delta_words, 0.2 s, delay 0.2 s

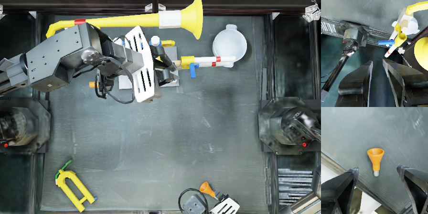R 170 763 -236, -3 95 30, 65 -21 73, 62. L 38 514 117, 63 77 -3, -21 21 95, 16. Camera 857, 2 100 8, 100 -2 0

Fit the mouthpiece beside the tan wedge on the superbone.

R right 1 down 16 tipaway 0 open 1 L up 19 away 1 tipaway 1 ccw 1 tipright 2 close 1
